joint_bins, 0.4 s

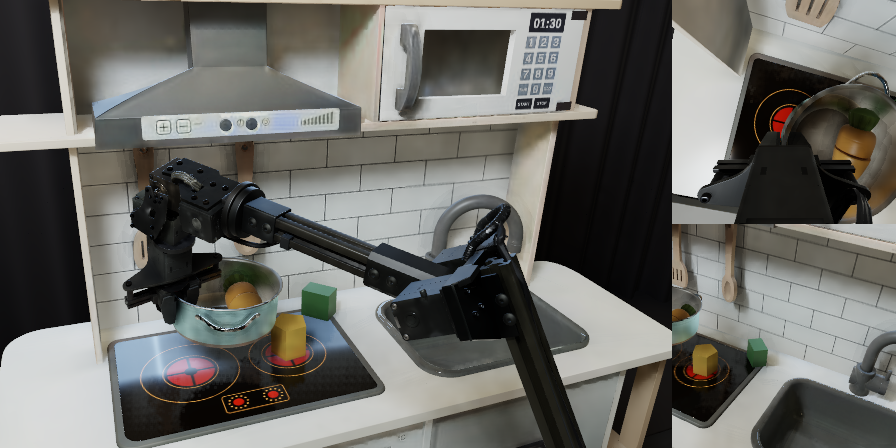R joints 35 28 -35 -12 82 24, 381 228 158, 33 -2 -95, 18 -98 8, 7. Camera -185 331 480, 83 -42 -38, -44 -90 4

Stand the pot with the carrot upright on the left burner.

137 144 127 128 114 126 0
